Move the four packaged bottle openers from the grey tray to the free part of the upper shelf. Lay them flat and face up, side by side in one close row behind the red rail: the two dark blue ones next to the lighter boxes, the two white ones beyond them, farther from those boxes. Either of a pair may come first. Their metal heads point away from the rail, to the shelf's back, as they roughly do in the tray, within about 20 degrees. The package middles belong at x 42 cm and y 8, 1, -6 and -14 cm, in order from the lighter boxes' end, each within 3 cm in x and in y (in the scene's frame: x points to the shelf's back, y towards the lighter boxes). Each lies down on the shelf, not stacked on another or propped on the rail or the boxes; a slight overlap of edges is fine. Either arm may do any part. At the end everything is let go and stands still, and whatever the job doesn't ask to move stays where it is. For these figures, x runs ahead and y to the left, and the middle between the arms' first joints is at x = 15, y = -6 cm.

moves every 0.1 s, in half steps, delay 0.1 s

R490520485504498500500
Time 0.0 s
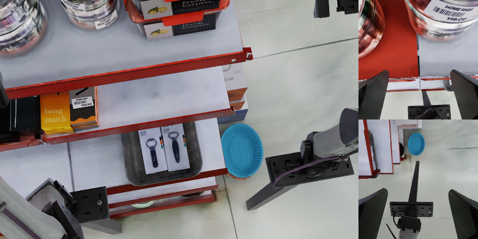C573 R582708376492589546599501516087 L416677327490553584599499513087

R479540469511498502500
R469554454516496500500
R460542456527496502500
R463534467531498502500
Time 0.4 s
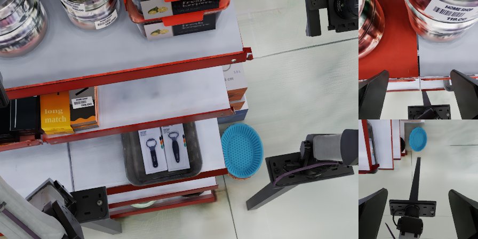C573 R577719368489589545598501521087 L416677327490553584599499513087

R466538476529502503500
R465544477526504503500
R463546476526506503500
R476526489521508503500
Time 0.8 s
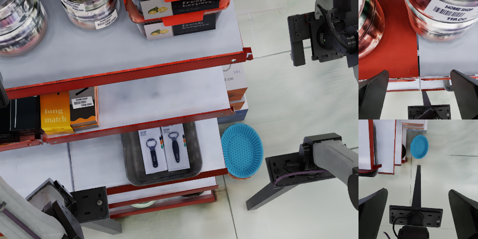C573 R571729360486584552597500525087 L416677327490553584599499513087

R476522489522510506500
R473530487522512506500
R461548471520508505500
R475528483518510506500
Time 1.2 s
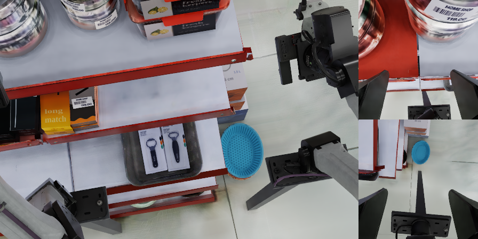C573 R566735355485581557596499527087 L416677327490553584599499513087

R476524489519514507462
R474528489519516507462
R461546475518512506478
R475530488515516506500
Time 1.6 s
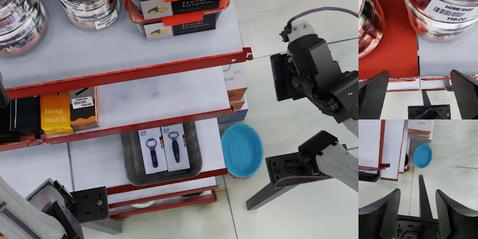C573 R560743350483578560595498530050 L416677327490553584599499513087

R476526493518522508500
R470528492519522511500
R458544480518518508500
R473528491516520509500
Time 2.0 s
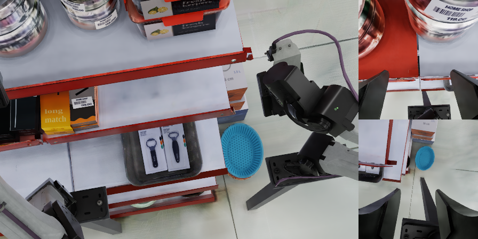C573 R554750344481576563595497532050 L416677327490553584599499513087

R470528496515524511500
R463534497516522512500
R449548484516516509500
R463534492514516508500
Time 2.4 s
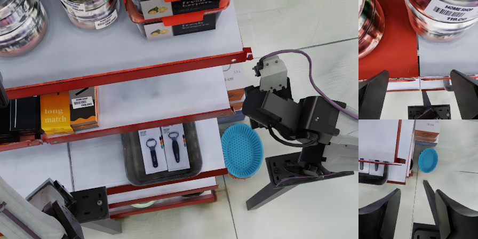C573 R548758340482573565595497530050 L416677327490553584599499513087

R460530498515518511500
R454532496515518513500
R442544488515514513500
R457534494515514511500
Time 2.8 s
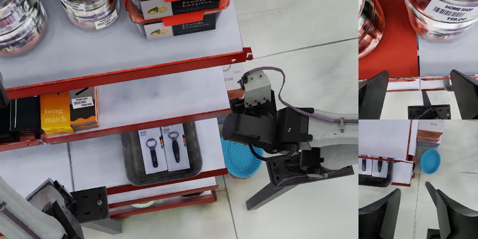C573 R541765336483572568596496528050 L416677327490553584599499513087

R456532496514514512500
R450532494514512515500
R441544489514510512500
R455530495514508512500
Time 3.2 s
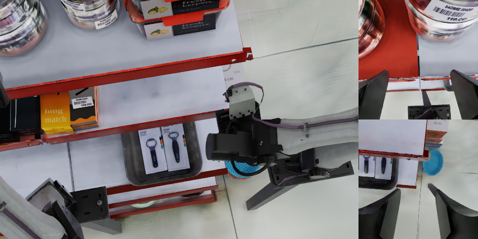C573 R534774333486570570596494526050 L416677327490553584599499513087

R449526496513508514500
R440528496514508515500
R433544489515508511500
R441526494514506512500
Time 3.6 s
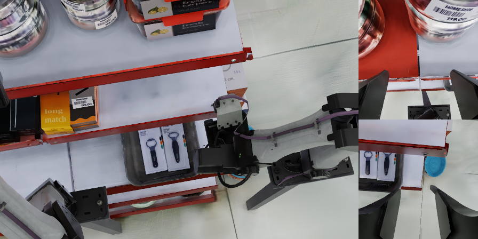C573 R528783330487569571597494524050 L416677327490553584599499513087

R437522494512506516500
R437528494513506514500
R432544491515506511500
R448532493513504510500
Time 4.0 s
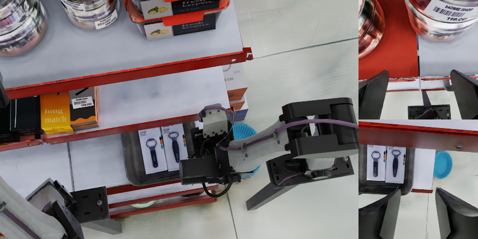C573 R519791328486567573597496523050 L416677327490553584599499513087

R450530494513504510500
R447534495513504510500
R439552490514504508500
R459538495513504505500
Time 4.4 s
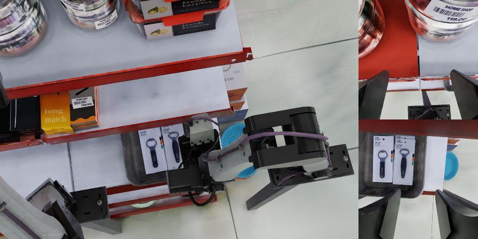C573 R511799325485565574597497522050 L416677327490553584599499513087

R462538494512504507500
R457540494515504506500
R449558492515504506500
R465542496514502504500
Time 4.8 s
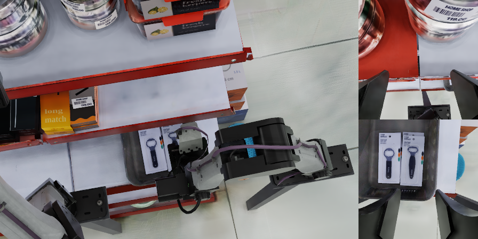C573 R504808323485564575598498521050 L416677327490553584599499513087

R469542501512504503500
R466544503512504503500
R456562500514502504500
R475546504513502501500
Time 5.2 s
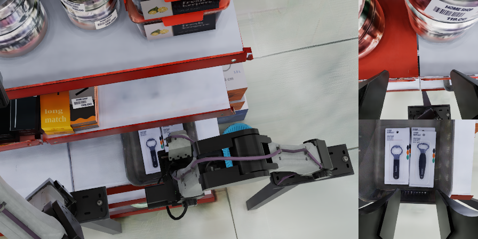C573 R496819321484563576598500520050 L416677327490553584599499513087

R476546509514502499500
R466548511513502501500
R458558513512502500500
R477548517513502498500
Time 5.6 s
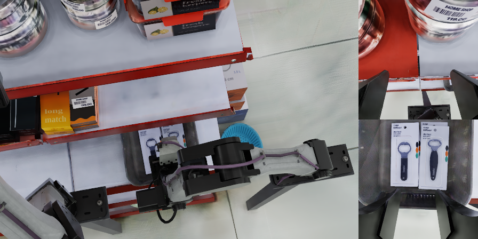C573 R489828320483562577598502520050 L416677327490553584599499513087

R483536525512502495500
R485528533512502495500
R483526537510502494500
R491524536511502493500
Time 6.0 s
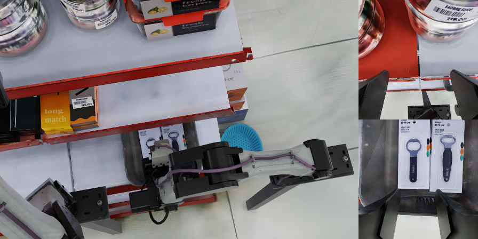C573 R484834321482562577598503520050 L416677327490553584599499513087

R497522533512500491500
R500520528511500493500
R504518525511500493500
R503516527511502493500
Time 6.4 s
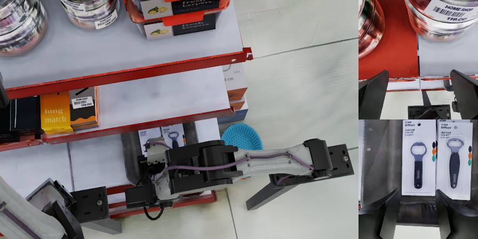C573 R482836323482562577598503520050 L416677327490553584599499513087

R503516527509502492500
R503516527509502492500
R508512526509502492500
R513510521509502492500
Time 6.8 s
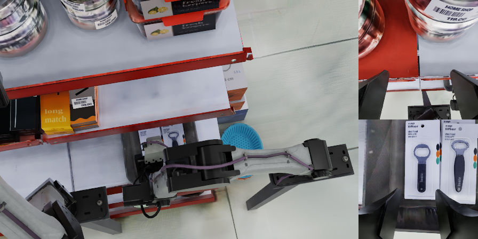C573 R479838324482561577598503520050 L416677327490553584599499513087

R517508519509502492500
R515506518509502492500
R515506518509502492500
R517508519509502492500
R520506518509502492500
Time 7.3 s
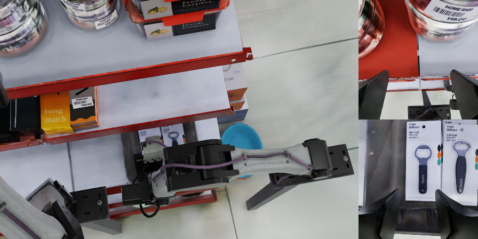C573 R479839324483561577598503520050 L416677327490553584599499513087

R517502514508500493500
R511498509506500494500
R507496504
R508498502
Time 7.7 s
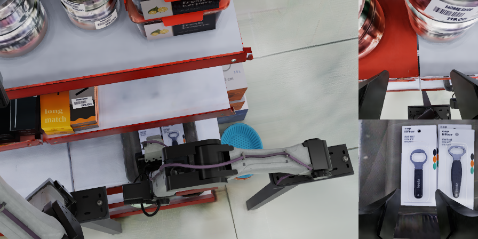C573 R480839326484559579598500520050 L416677327490553584599499513087

R507500500
hold
hold
hold
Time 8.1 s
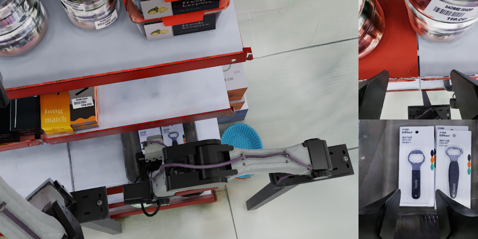C573 R481839327485558580598498520050 L416677327490553584599499513087

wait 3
R502518504497500498500
R507538511495500493500
R500552521492500491500
R489560524486500492500
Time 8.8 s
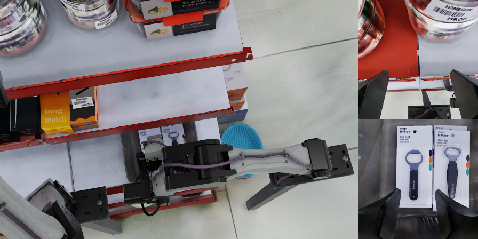C573 R482841328487558580598496520050 L416677327490553584599499513087

R466546522481498496500
R446534517478496501500
R451520504484496504500
R466514494486494504500
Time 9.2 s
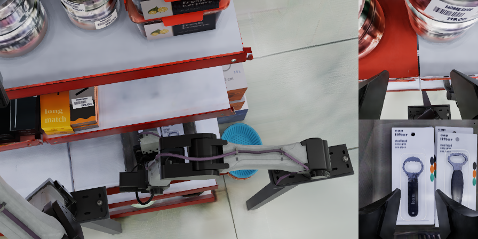C573 R479848334490562577598493518050 L416677327490553584599499513087

R486514488489494503500
R492514486490496501500
R492512486491498504500
R491512488493498505500
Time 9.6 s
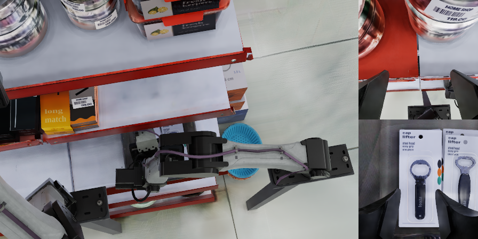C573 R477848334489564576598493520050 L416677327490553584599499513087

R502520489495498501500
R511528493496498500500
R523534497498500496500
R527536497499500495500
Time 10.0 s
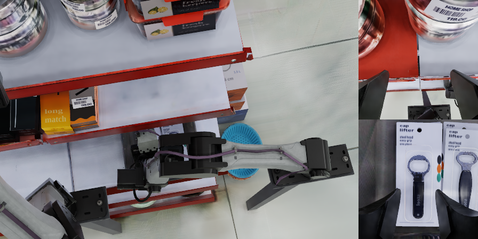C573 R479851333490566574598492520050 L416677327490553584599499513087

R529532498500500493500
R526528499
R526528499499500495460
R524528498499500495460
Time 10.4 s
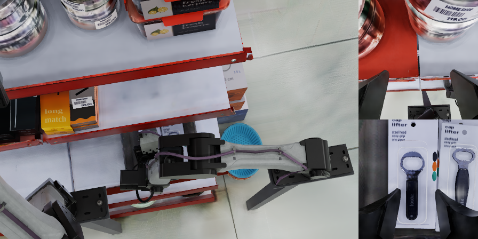C573 R481853333491566575597490521042 L416677327490553584599499513087

R528528495498500492467
R533528496496500491484
R533526496496500491484
R533526496496500491484
